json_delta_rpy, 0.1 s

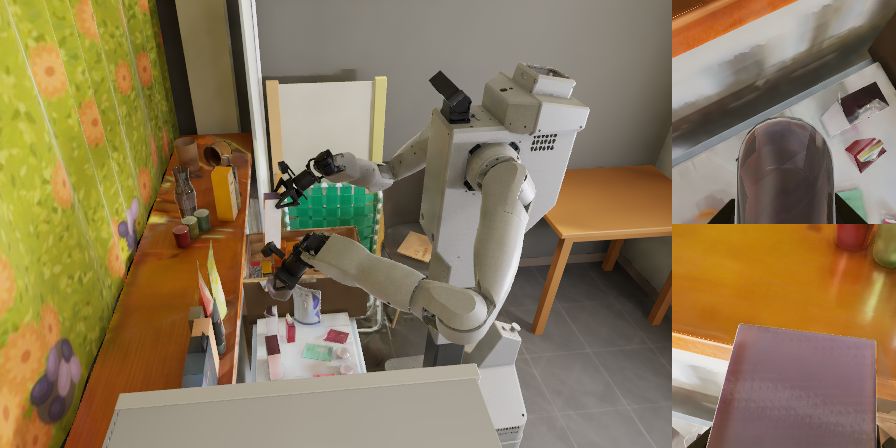R 634 -104 501, 84 20 -50, 23 -97 0, 54. L 646 183 390, 50 -29 -82, -49 -87 1, 34. Base. Head 0 41. Camera 637 1318 1373, -12 -82 -56, -99 14 0

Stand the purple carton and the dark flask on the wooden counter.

{"right": {"position": {"x": 13.0, "y": 6.4, "z": 8.9}, "rotation": {"roll": -0.5, "pitch": -0.1, "yaw": -0.4}, "grip": 0.15}, "left": {"position": {"x": 15.2, "y": -5.4, "z": 10.2}, "rotation": {"roll": 0.0, "pitch": -0.7, "yaw": 2.4}, "grip": 0.00}}
